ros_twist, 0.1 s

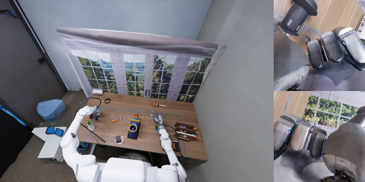R 638 -197 163, 45 89 10, -82 36 45, 95, tips -59 -116 225, -58 -230 224, -17 -148 123, 4 -150 118, 19 -160 112. L 614 450 80, -1 56 -83, 96 -23 -17, 69, tips -77 120 226, -79 203 225, -34 144 124, -13 145 122, 3 152 113. Camera -98 -29 1280, 69 1 -72, 5 -100 4

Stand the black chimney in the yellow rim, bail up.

right_twist: {linear: {x: 0.000, y: 0.000, z: 0.000}, angular: {x: 0.00, y: 0.00, z: 0.00}}
right_gripper: {position: 0.095}
right_thumb: {thumb_x: 0.000, thumb_y: 0.000, thumb_z: 0.000}
right_index: {index_x: 0.000, index_y: 0.000, index_z: 0.000}
right_middle: {middle_x: 0.000, middle_y: 0.000, middle_z: 0.000}
right_ring: {ring_x: 0.000, ring_y: 0.000, ring_z: 0.000}
right_little: {little_x: 0.000, little_y: 0.000, little_z: 0.000}
left_twist: {linear: {x: 0.007, y: 0.008, z: -0.015}, angular: {x: 0.21, y: 0.06, z: -0.11}}
left_gripper: {position: 0.072}
left_thumb: {thumb_x: 0.000, thumb_y: 0.000, thumb_z: 0.000}
left_index: {index_x: 0.000, index_y: 0.000, index_z: 0.000}
left_middle: {middle_x: 0.000, middle_y: 0.000, middle_z: 0.000}
left_ring: {ring_x: 0.000, ring_y: 0.000, ring_z: 0.000}
left_little: {little_x: 0.000, little_y: 0.000, little_z: 0.000}
